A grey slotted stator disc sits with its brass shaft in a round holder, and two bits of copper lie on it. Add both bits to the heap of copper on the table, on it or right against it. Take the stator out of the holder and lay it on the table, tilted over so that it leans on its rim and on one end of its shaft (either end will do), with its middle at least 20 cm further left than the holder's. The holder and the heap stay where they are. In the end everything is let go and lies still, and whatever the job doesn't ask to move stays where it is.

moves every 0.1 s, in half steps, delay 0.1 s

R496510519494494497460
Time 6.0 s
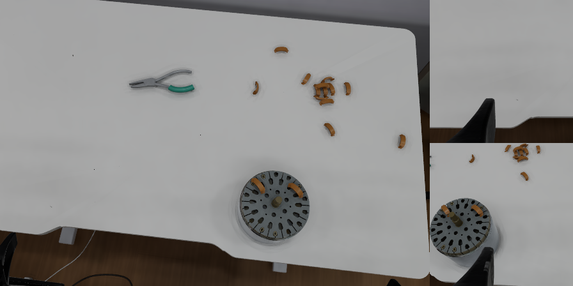C570 R569627245489562577598518499100 L419629259502568574600505493100

R490518535485490492460
R482530558476482486460
R478538571472476483462
R482528554479482488475
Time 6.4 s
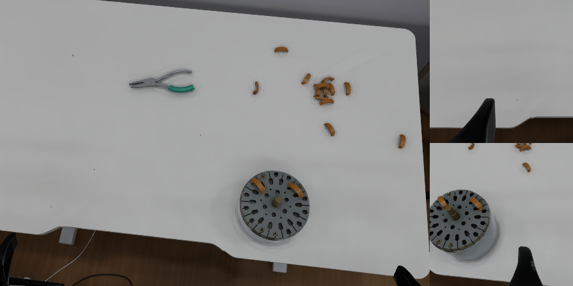C570 R567630252487572568599513505038 L419629259502568574600505493100

R476530555478478486491
R474534559476476482500
R481524546482480486500
R475520551484478486500
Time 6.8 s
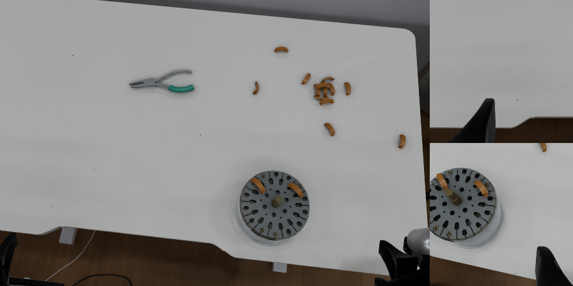C570 R562636260486582555599507515030 L419629259502568574600505493100

R470526558480474484500
R459534565474468481500
R457538565474466481500
R452540562474464481500
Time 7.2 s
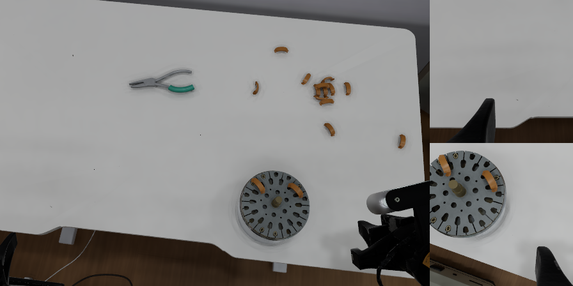C570 R557642269486591540596502528030 L419629259502568574600505493100

R452544558474464481500
R450544554472464481500
R449546550472466481500
R465530534482474486500
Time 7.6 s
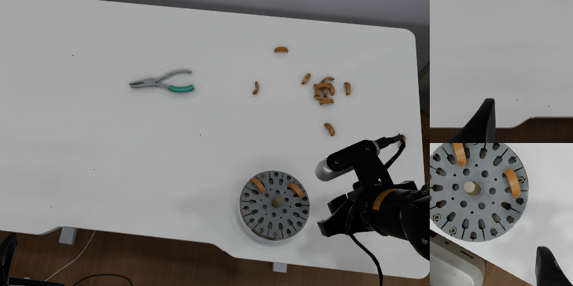C570 R549650278490597521589500545030 L419629259502568574600505493100

R471528525482476486500
R474528521482478486500
R472528521483478488500
R479522514487482489500
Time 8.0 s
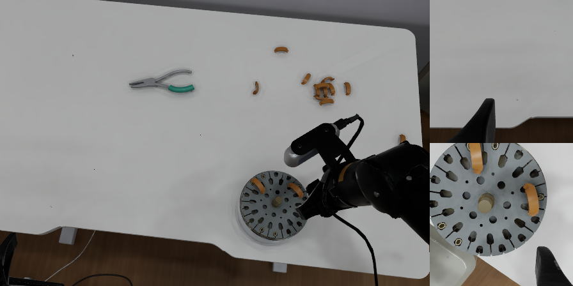C570 R543655282494599511584499555030 L419629259502568574600505493100

R483518512487484491500
R485514510489486491500
R487514507489488491500
R489512507491488493500
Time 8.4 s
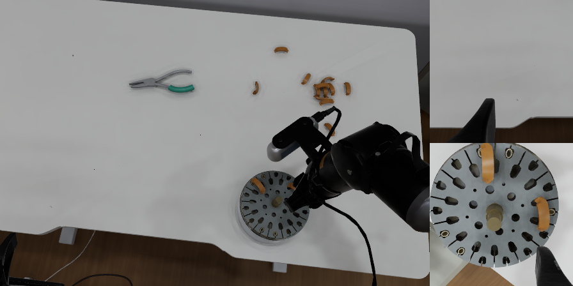C570 R540657284497600505580500560030 L419629259502568574600505493100

R489512507491488493500
R489510507491488493500
R489510505491490493500
R494508503493492495500
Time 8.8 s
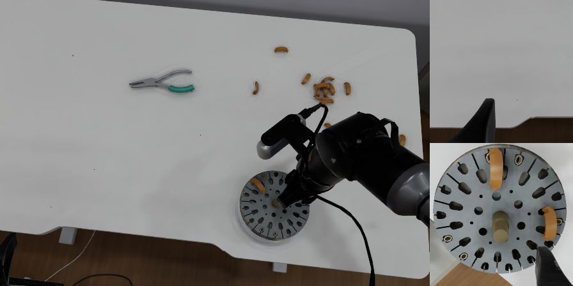C570 R538659285499600501577500564030 L419629259502568574600505493100

R498506502498494496500
R502504500498496496500
hold
hold
hold
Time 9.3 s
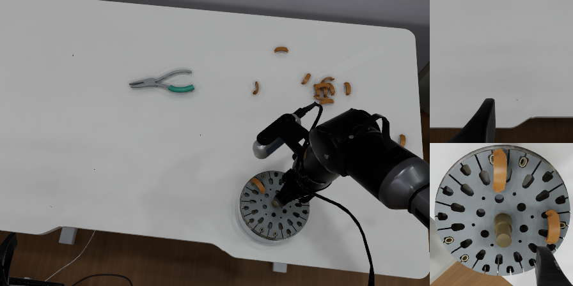C570 R538659285500600500577501564030 L419629259502568574600505493100

hold
hold
hold
hold
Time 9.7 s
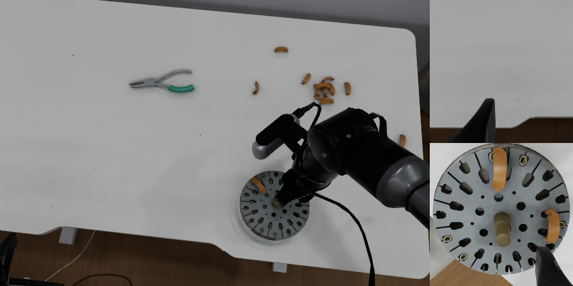C570 R538659285501600499576500565030 L419629259502568574600505493100

hold
R500518502500498500500
R500534502500496500500
R500542502
R502542500502496502500
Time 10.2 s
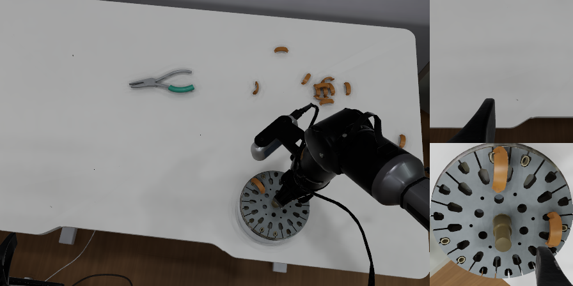C570 R538663286501600498575500567030 L419629259502568574600505493100

R502536500
R504532500
R504528500500498500500
R504524498
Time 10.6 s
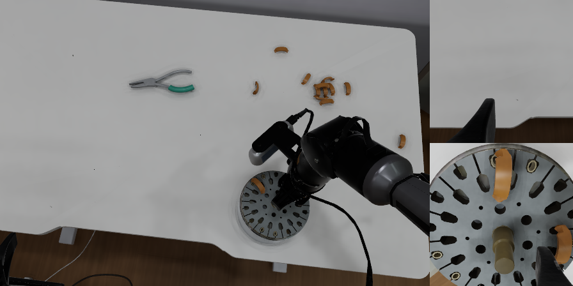C570 R538667286501600499573500568030 L419629259502568574600505493100

R504524498
R506524497
R506520497
R506514495
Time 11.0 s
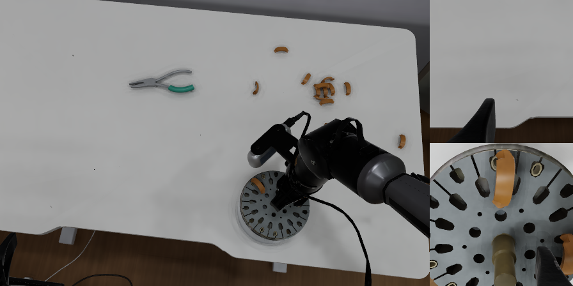C570 R537670286501600499573500569030 L419629259502568574600505493100

R504508496
R504506496
R504506498
R506506497
R504506498
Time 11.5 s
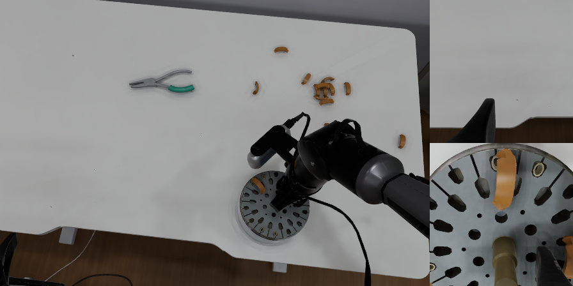C570 R538671286501600499573500569030 L419629259502568574600505493100

R504504498
hold
hold
hold
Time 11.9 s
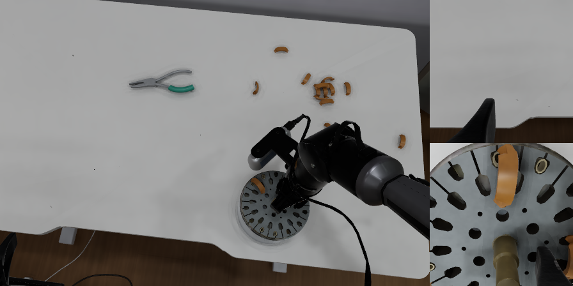C570 R538671285501600499573500569030 L419629259502568574600505493100

hold
R500500500500500500470
R500498500500500500470
R500500500500500500485
R500500500500500500491
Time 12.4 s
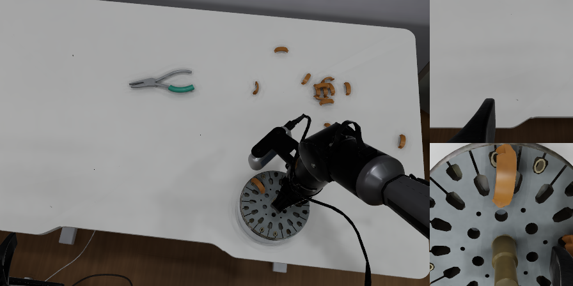C570 R538671285501600499573500569010 L419629259502568574600505493100

R500500500500500500491
R500500500500500500491
R503476506
R503452512
R512454541500504500491
R517464567502506502491
R520480576502506502491
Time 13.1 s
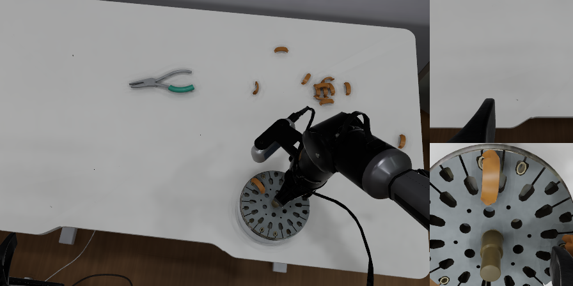C570 R540666291501600499574500567010 L419629259502568574600505493100

R522498576500506500491
R523506578498506500491
R522508576498506502491
R523512578498506502491
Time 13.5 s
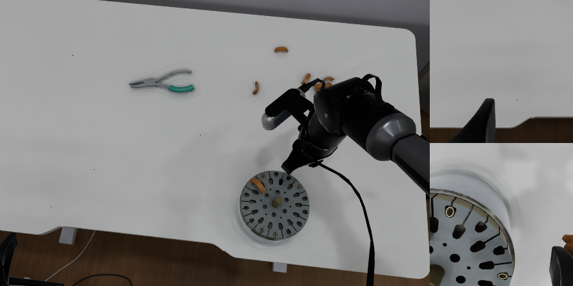C570 R544668304501600499576499564010 L419629259502568574600505493100

R523516578500508502491
R520518576500508502491
R520520576498508502491
R520522576498508502491
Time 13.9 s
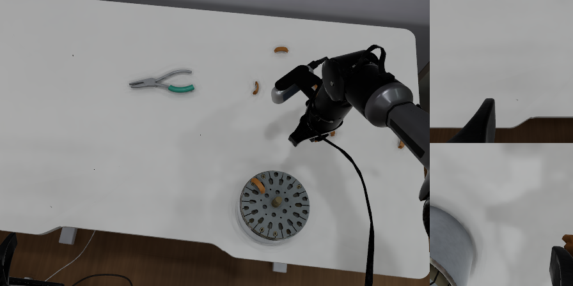C570 R550673318502600499579499561010 L419629259502568574600505493100

R518522572498508502491
R518524572500508502491
R518524574500508502491
R518524572500508502491
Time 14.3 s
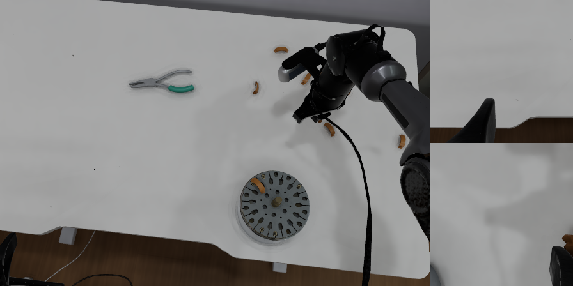C570 R553678329502600499582499558010 L419629259502568574600505493100

R517530567498508502491
R514532557498506502491
R511530547498506504491
R506522536
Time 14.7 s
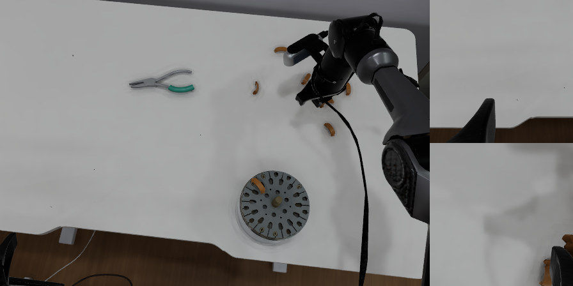C570 R557685339502600499584499554010 L419629259502568574600505493100

R500518522
R497516512
R495516507
R493514509
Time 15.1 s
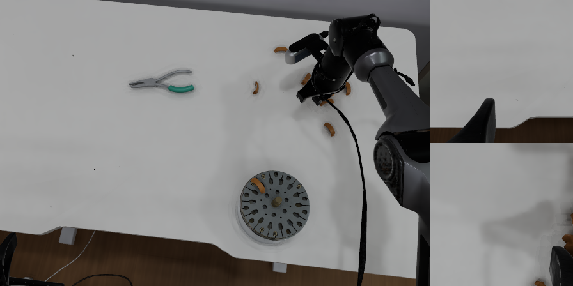C570 R558689341502600497584500554010 L419629259502568574600505493100

R493510511502502502491
R493508513
R493506513504502504491
R493508513504502504491
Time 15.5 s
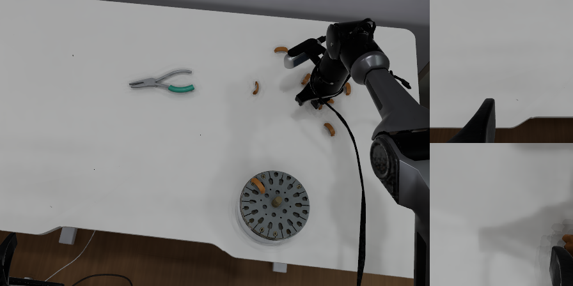C570 R558692341502600496584501554010 L419629259502568574600505493100

R493502513504502504491
R493498511
R493492511
R493490511504502504491
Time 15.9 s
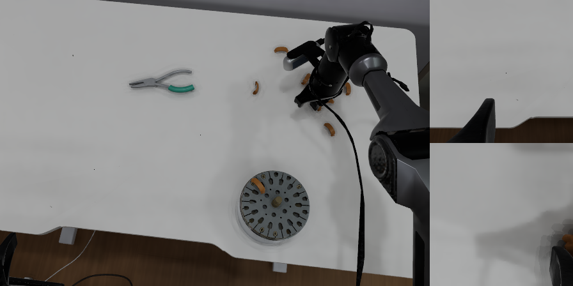C570 R558694341502600496584501554010 L419629259502568574600505493100

R493490511504502504491
R493490511
R495490509
R497494506
R498496504
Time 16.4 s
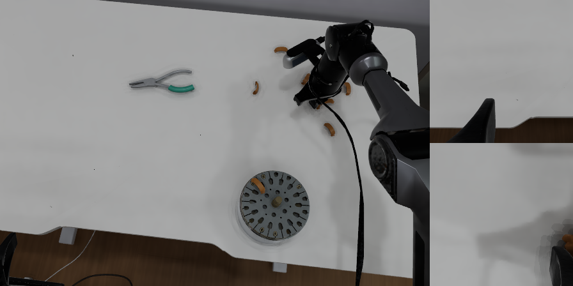C570 R557694342501600497585501553010 L419629259502568574600505493100

R500496502
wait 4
R502498504
R507498509
R507498509
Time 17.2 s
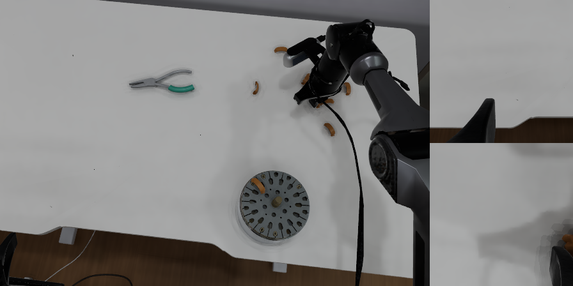C570 R557692343500600499585500553010 L419629259502568574600505493100

R504504502
R503512492
R501512490
R501512490
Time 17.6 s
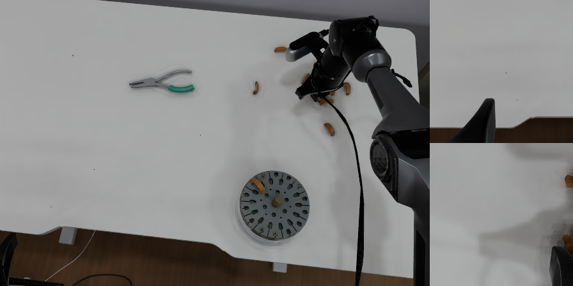C570 R558692344500600500585500552010 L419629259502568574600505493100

R501512490
R501510492
R500506496
hold
hold
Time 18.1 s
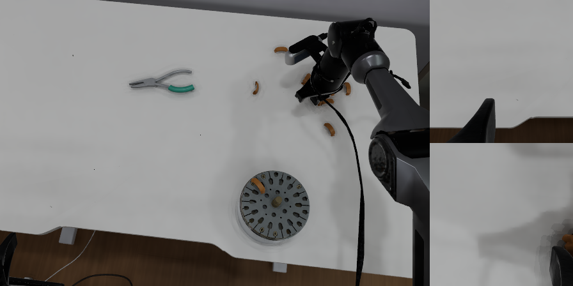C570 R558693343500600498585501553010 L419629259502568574600505493100

hold
hold
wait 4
R500500498500500500520
R500500498500500500520
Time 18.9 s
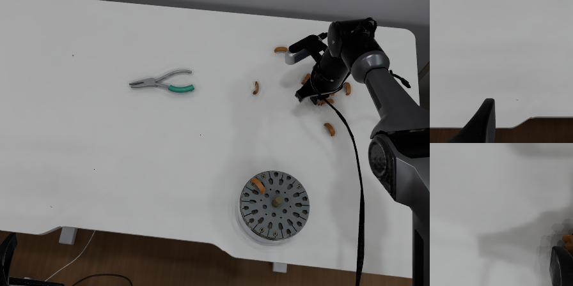C570 R558693344500600498585501553014 L419629259502568574600505493100

R500500500500500500515
hold
hold
hold
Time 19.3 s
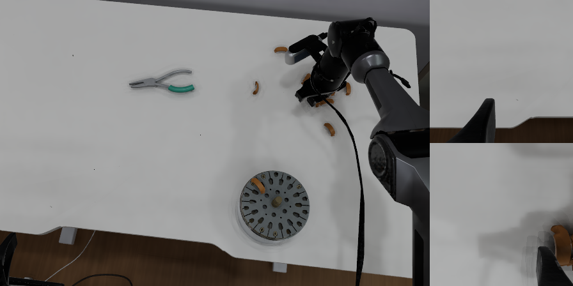C570 R558693344500600498585501553028 L419629259502568574600505493100

hold
R498476496
R495450494
R478430468
R462420444500498500500
R450436429
R442452432502496500500
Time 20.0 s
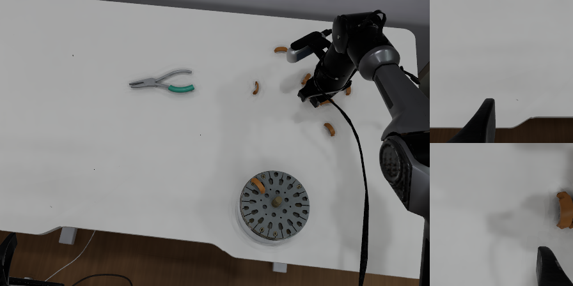C570 R555681336500600496584502554028 L419629259502568574600505493100

R447464437
R451466439
R451466437
R453466439504498500500
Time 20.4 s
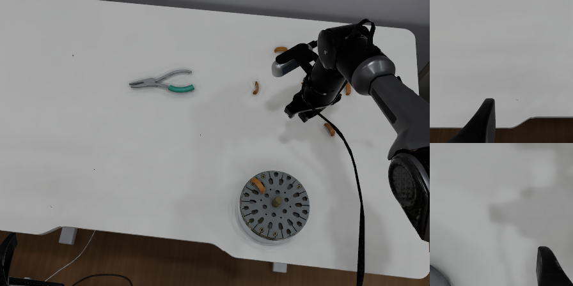C570 R547676325500600496584502555028 L419629259502568574600505493100

R451468439
R451468437
R453470439
R453472437504498500500
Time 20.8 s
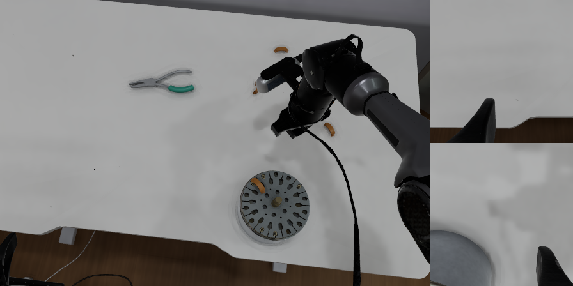C570 R539670314500600497583502556028 L419629259502568574600505493100

R453472435
R455474436
R455474435504498500500
R457476438
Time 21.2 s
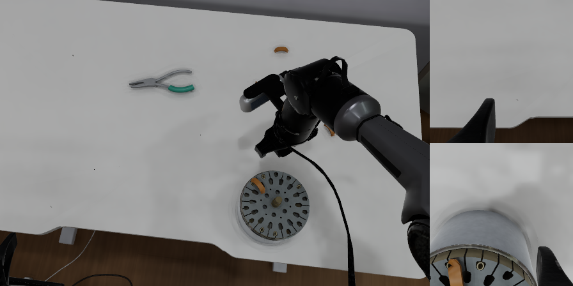C570 R531666303500600497582502557028 L419629259502568574600505493100

R462478444
R471484459
R476486466504498498500
R481488472
